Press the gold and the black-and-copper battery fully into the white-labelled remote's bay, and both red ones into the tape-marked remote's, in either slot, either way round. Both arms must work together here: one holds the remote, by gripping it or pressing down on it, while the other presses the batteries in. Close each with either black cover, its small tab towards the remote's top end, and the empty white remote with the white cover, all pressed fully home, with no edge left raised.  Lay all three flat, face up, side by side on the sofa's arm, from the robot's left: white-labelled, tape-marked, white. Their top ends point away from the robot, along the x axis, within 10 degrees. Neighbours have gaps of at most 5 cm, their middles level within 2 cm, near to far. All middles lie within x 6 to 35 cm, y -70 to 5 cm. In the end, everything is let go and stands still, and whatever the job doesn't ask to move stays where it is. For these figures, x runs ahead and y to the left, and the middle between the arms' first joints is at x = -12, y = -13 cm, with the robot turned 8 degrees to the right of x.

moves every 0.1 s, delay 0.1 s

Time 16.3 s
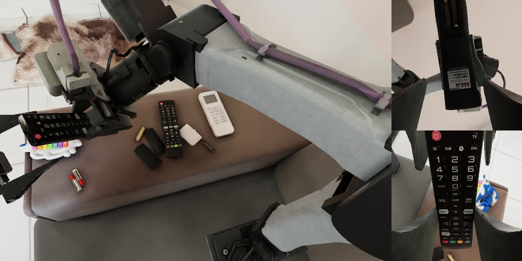C562 R466592293421545458445481581044 L459587287577521560448466578072

L506493502490500488500
L505496500492501491500
L504498500495501493500
L504498500497502495500
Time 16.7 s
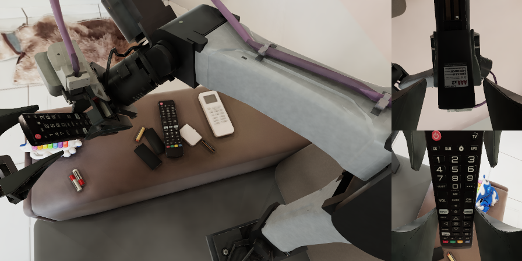C562 R466592293421545458445481581044 L460585288577520560444476580072

L504498499498502495500
L504498499499502496500
L503498499499502497500
L502499499
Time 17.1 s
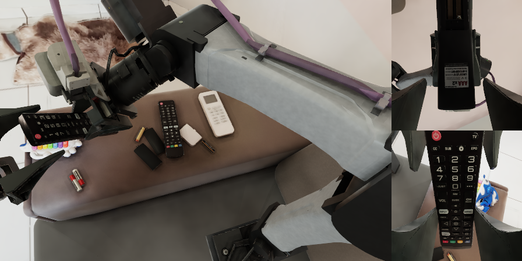C562 R466592293421545458445481581044 L461584288578519559444480580072

hold
hold
hold
L500499501501500501460
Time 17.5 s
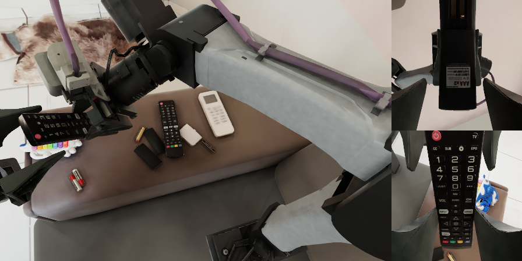C562 R466592293421545458445481581044 L461584288579519559444482581072

L500499501501500501460
L500499501501500501460
R499500502 L501499500501500500460
R499500502 L501499500501500500460
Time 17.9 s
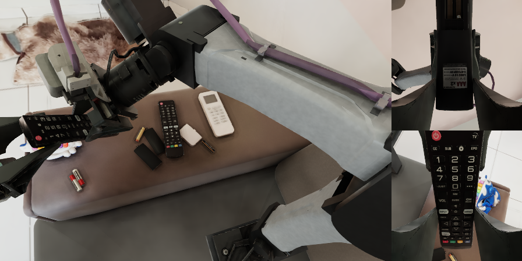C562 R466593293422545457445481581044 L461584288579519559444482581046

L501499500500500500460
hold
hold
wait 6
R500501501500500499525
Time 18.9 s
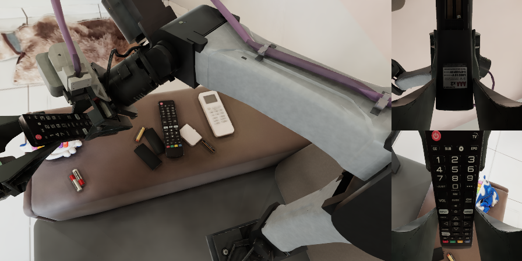C562 R466592293421545457445480581044 L461584288578519559444481581046

R500501501500500499525
R504498503500500499522
R507495505 L498501500
R519489513500500500500 L498501500
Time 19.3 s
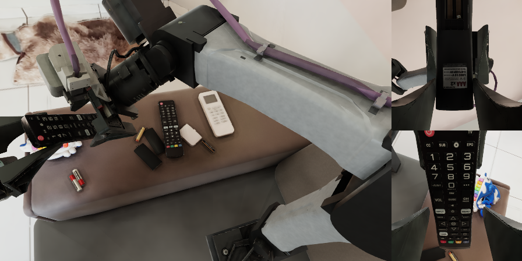C562 R467594294422546458446483582068 L462584288579519558445481581046

R528484520502501500500 L498501501500500500490
R533499526500507491500 L503508500505502508490
R533517529497512483500 L508516500509504516490
R538544529493520470500 L516533500518508531490
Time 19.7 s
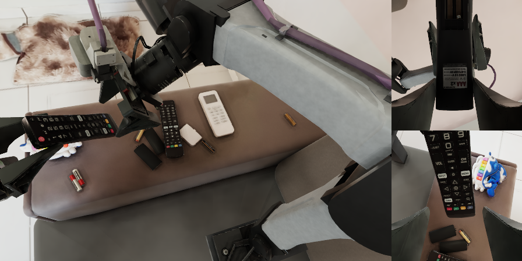C562 R478594300424553462451494587068 L462585287579519558446478581046

R544561530490528460500 L521548501524511544490
R554566525488535453500 L520558501528514552490
R563570520486539449500 L515562502531515557490
R571565515489543447500 L508563504534517559490
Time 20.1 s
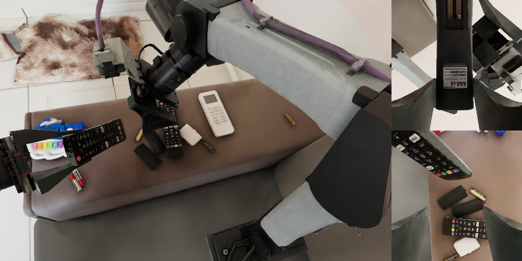C562 R490611309440576475480517597068 L470597287577535553473442577046

R575559512492544447500 L503563506535518560490
R578549508496544447500 L496561509535519561490
R580542506500544447500 L491559511535520562490
R568530503502536455500 L485554513534520562490
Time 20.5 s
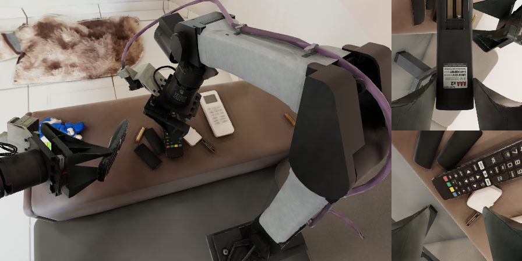C562 R512630313478596485535522591068 L475614288565553554527417549046

R556520502504528463500 L480550515534521563490
R536509501504517477500 L476544518533521564490
R522503498502509486500 L472539519531521564490
R513500497500503493500 L470535519528519562490
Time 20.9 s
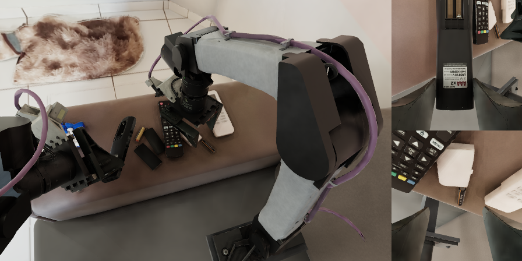C562 R526636314508599490564503577068 L476627291547563562577436506046

R509500496499501495500 L468532518525517560490
R507500495498499497500 L470531514518511549490
R507501495497499497500 L473530510512506537490
R505501496498499498500 L476526506505501525490
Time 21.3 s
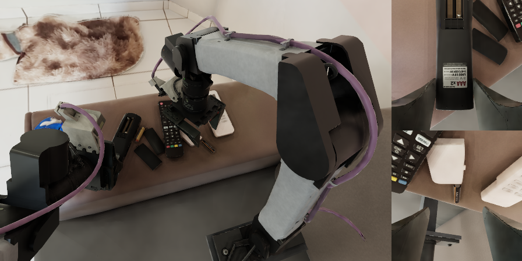C562 R527636314511599490566500575068 L472636295531563571595481475046

R503501498 L481522503502498517490
R502501498 L486514504500497512490
L488509503498497510490
L489505504498497508490
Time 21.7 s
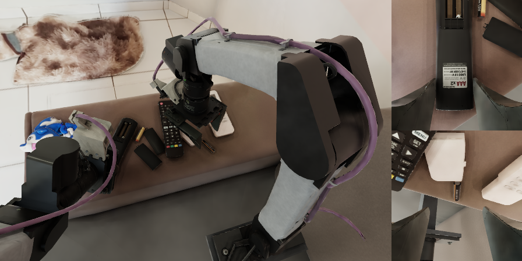C562 R528637313513599489566500575068 L470643295525565572596493472046

L490504504497497507490
L490504504497497507490
L490503504498497507490
L490503504499497506490
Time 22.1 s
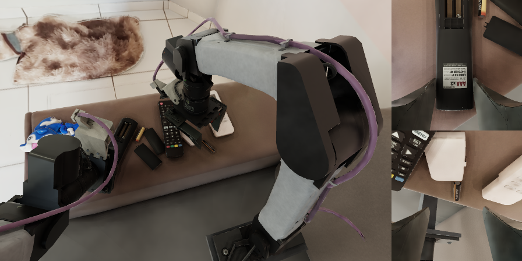C562 R528637313513599489566500575068 L470643295525567570596494472046

L490503504499497506490
L490503503500496506490
L491502503500496505490
L494500502500497503490
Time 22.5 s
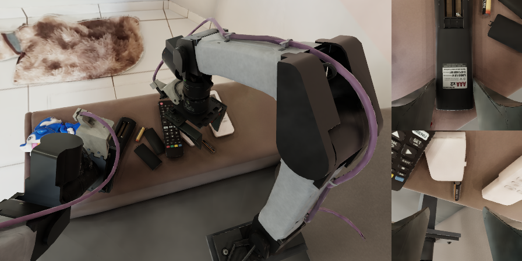C562 R528637313513599489566500575068 L468644295522568570596497473046

L497499502
L499499502
hold
hold
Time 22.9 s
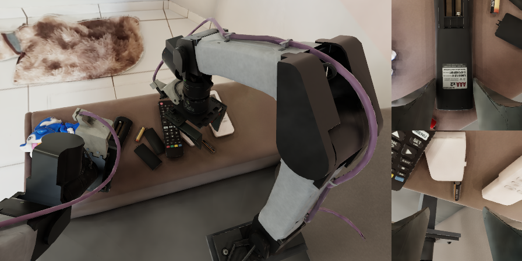C562 R528637313513599489566500575068 L467644296519569570597499475046

R500500500500500500460
R500500500500501500460 L501500501
R500502500500502500471 L501501501499500500490
R501504500500503500492 L501502500
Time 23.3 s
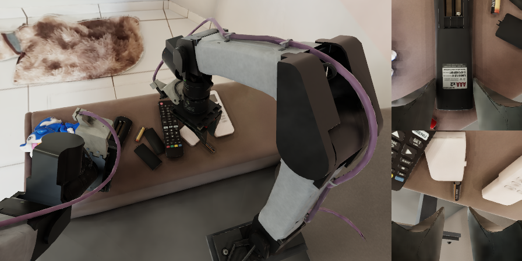C562 R528637313513599489566500575027 L467644296518569570597500475046

R501508500500504500500 L501502500
R501512501500505501500 L501503499498501500490
R500517502500505501500 L501503498
R498520502501505501500 L501503498
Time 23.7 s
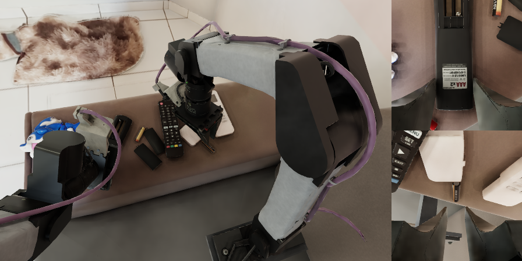C562 R530639313513598488567500574022 L467644297518569570597500475046

R497519501501504501500 L501503497
R497516500 L501503497
R497511501 L501503497
R497508502 L501502497
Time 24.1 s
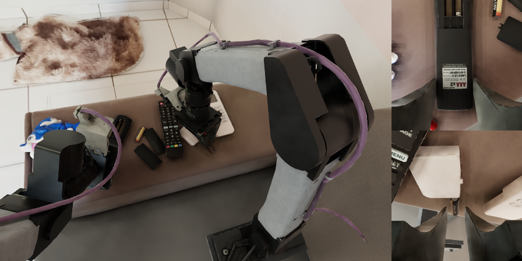C562 R530644313513598488569500573022 L467644297518569570597500475046

R496505502 L501503497
R496504502 L501502497
R496503502 L501502497
R496503502 L501502497
R496503502 L500502498
R496503502 L500502498
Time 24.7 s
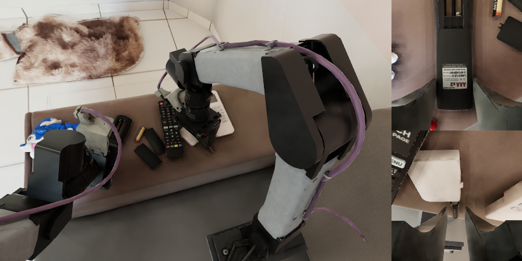C562 R530645313513598488569500572022 L467644297518570570597500475046

R497502501 L500502498
R498501501 L501502498
L500502498
L500502498
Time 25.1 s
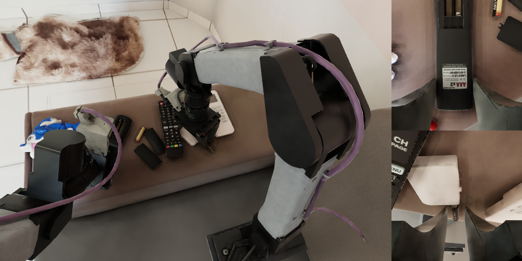C562 R530646313513598488570499571022 L467644297518570570597500475046

L500502498
L500502498
R499500500500499500478 L500502498
R499500500500500500478 L500502498
R499500500500500500491 L500502498
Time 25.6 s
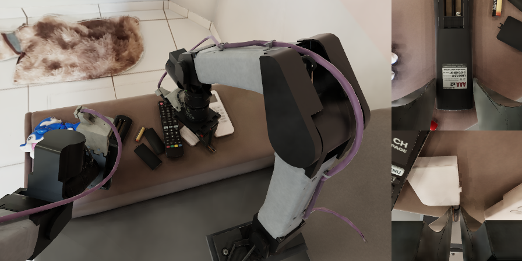C562 R530646313513598488570499571009 L467644297518570570597500475046

R500500500500500500491 L500502498
R500500501500500500491 L500502498
R500500500 L500502498
R499499500 L500502498
R499490500 L500502498
R500480501 L500502498
R494468504501502501491 L501502498
R486458508504504502491 L501502498
R462462517509517503491 L500502498
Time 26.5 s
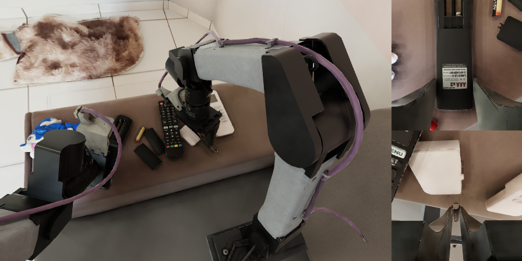C562 R530642312515598484571500570009 L467644297518570570597500475046

R442468522513529503491 L500502498
R418477522514543504491 L500502498
R409488515510553503491 L500502498
R404494508507560504491 L500502498
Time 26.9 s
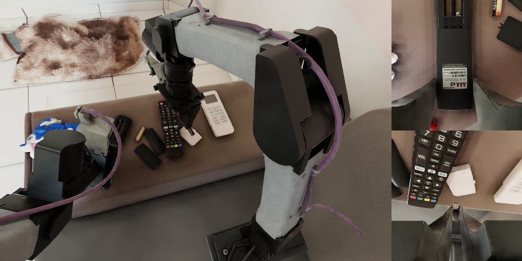C562 R511633320509599494587496549009 L467644297518570570597500475046

R401494505507563505491 L500502498
R417497502505555505491 L500502498
R433501500503547504491 L500502498
R461503499501532502491 L500502498
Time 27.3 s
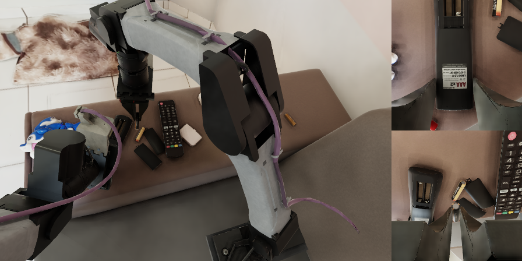C562 R482633323501600498600499497009 L467644297518570570597500475046

R480504500500520501491 L500502498
R491500500501511501491 L500502498
R495497500501506501491 L500502498
R496496500 L500502498
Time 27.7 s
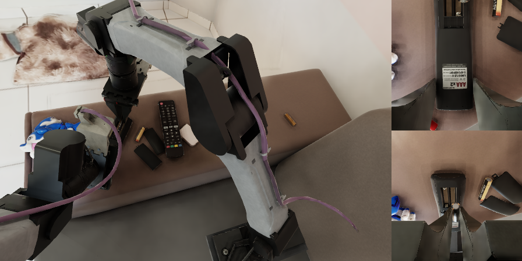C562 R475635322500600497597499476009 L467644297518570570597500475046

R497496500 L500502498
R498496500 L500502498
R498496500 L500502498
R498496500 L500502498
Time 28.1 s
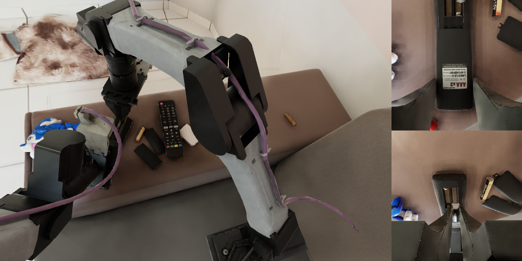C562 R475635323500600497596499474009 L467644297518570570597500475046

R498496500 L500502498
R498496500 L501502498
R498496500 L500502498
R499496500 L500502498
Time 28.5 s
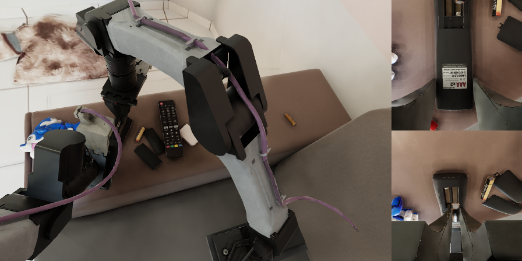C562 R475635322500600497597499474009 L467644297518570570597500475046

R499496501 L500502498
R499496501 L500502498
R499497501 L500502498
R499497501 L500502498
R499497501 L500502498
R499497501 L500502498
R499497501 L501502498
R499497501 L501502498
R500497501 L500502498
L500502498
L500502498
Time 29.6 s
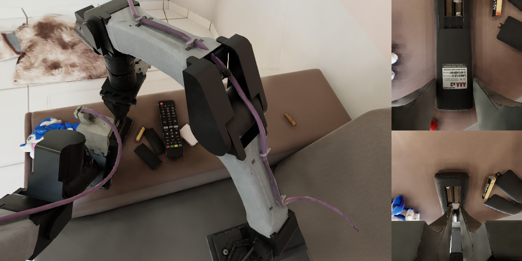C562 R474635322499600498597500474009 L467644297518570570597500475046

L500502498
R500501501502500499491 L500502498
R499503502504500499491 L500502498
R498506504506500498491 L500502498
R500509505508501497491 L500502498
R504511503506502495491 L500502498
R507511501504502495491 L500502498
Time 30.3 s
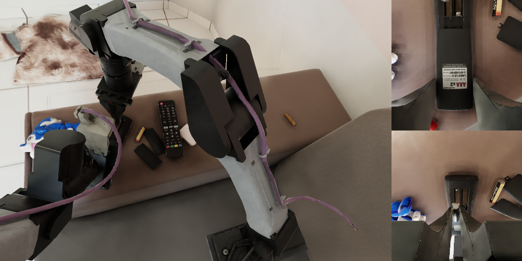C562 R472636324498600503597503475009 L467644297518570570597500475046

R506512501502501495491 L500502498
R506514500502501496491 L500502498
R505513499501501496491 L500502498
R506514498500501496491 L501502498
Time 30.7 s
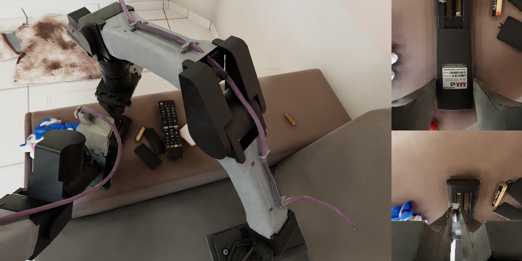C562 R471637324498600506596503474009 L467644297518570570597500475046

R507512498500501496491 L501502498
R508512499500501496491 L500502498
R508511498500501495491 L500502498
R508510499500500496491 L500502498
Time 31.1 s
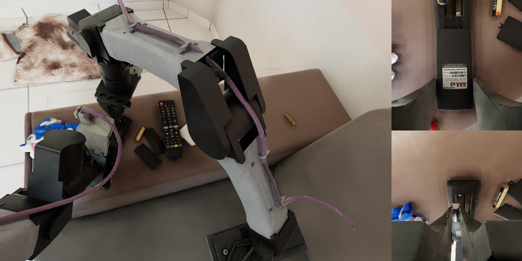C562 R471637324498600506596503474009 L467644297518570570597500475046

R507510499500500496491 L500502498
R507510499500500496491 L500502498
R506509499500500496491 L500502498
R505507499 L500502498
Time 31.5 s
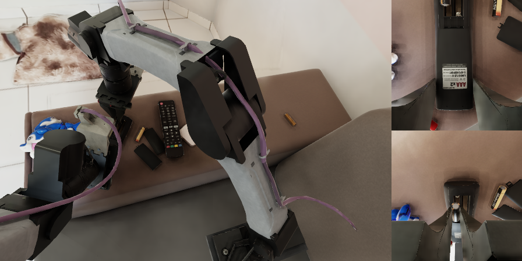C562 R472638324500600506596502473009 L467644297518570570597500475046

R503506499 L500502498
R502505499 L500502498
R501504499 L500502498
R500504499 L500502498
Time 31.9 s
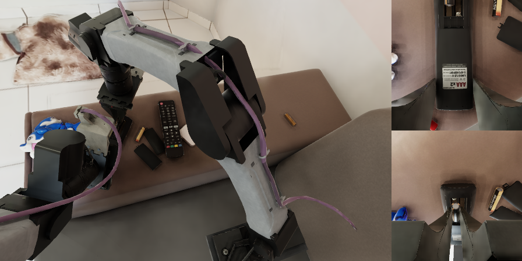C562 R473639324501600507596500474009 L467644297518570570597500475046

R500504499 L500502498
R500504499 L500502498
R500504499 L500502498
R500504499 L500502498
R501504499 L500502498
R501503500 L500502498
R500502500 L500502498
L500502498
L500502498
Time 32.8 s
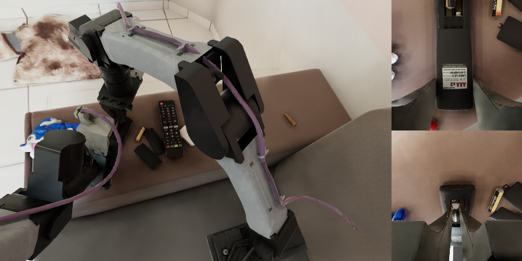C562 R473640324502600506596500474009 L467644297518570570597500475046

L500502498
L500502498
L500502498
L500502498
R499498500 L500502498
R498498499 L500502498
R496498497 L500502498
R495498494 L500502498
R495498494 L500502498
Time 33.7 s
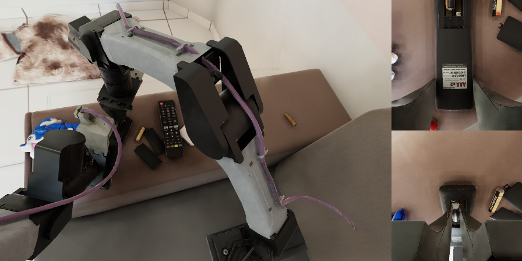C562 R473640323502600506596499473009 L467644297518570570597500475046

R496498495 L500502498
R497498497 L500502498
R498498498 L501502498
R498498498 L501502498
R498498498 L500502498
R498498498 L500502498
R498498498 L500502498
R498498498 L500502498
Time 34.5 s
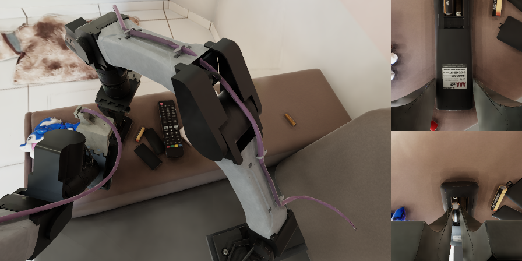C562 R472640322503600506596499474009 L467644297518570570597500475046

R498498498 L500502498
R498498499 L500502498
R498498499 L500502498
R498498499 L500502498
R498498499 L500502498
R498498499 L500502498
R499498500 L500502498
R499498500 L500502498
R499498500 L500502498
R499498500 L500502498
R499498500 L500502498
R499498500 L500502498
R499498500 L500502498
R499498500 L500502498
R499498500 L500502498
R499498500 L500502498
L500502498
L500502498
R499498500500500501514 L500502498
L500502498
L500502498
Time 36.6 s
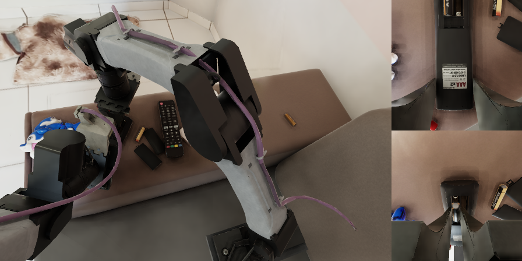C562 R471640322502600506596499473016 L467644297518570570597500475046

R502499503501500500490 L500502498
R504499506502501499489 L500502498
R504499506502501499494 L500502498
R504499505 L500502498
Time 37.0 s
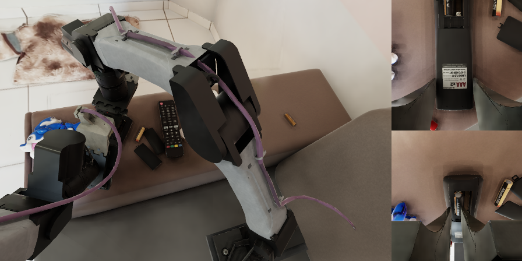C562 R470640320501600505597500474012 L467644297518570570597500475046

R503499505 L500502498
R503499504 L500502498
R502499504 L500502498
R501499503 L500502498
R501497504 L500502498
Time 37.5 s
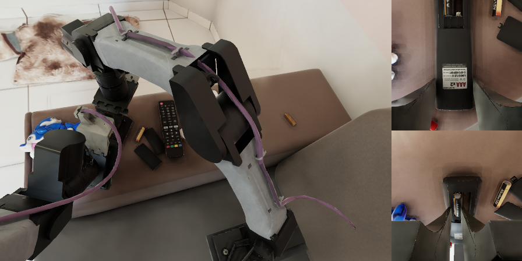C562 R471640321502600506597499474012 L467644297518570570597500475046

R501495506 L500502498
R502491507497501501500 L500502498
R504490507495500502500 L500502498
R504496505492500502500 L500502498
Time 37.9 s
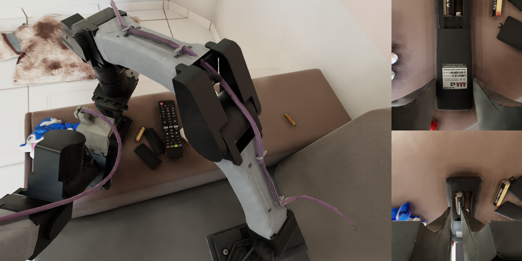C562 R471637323501600507596501472012 L467644297518570570597500475046

R504502500490499502500 L500502498
R501507496491498501500 L500502498
R500514493492497500500 L500502498
R500516492493497499500 L500502498
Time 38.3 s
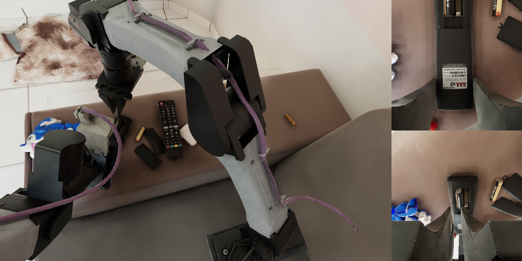C562 R472632326498600505595503471012 L467644297518570570597500475046

R500517492493497498500 L500502498
R501517492493497498500 L500502498
R501517493494498498500 L500502498
R501516494494498498500 L500502498
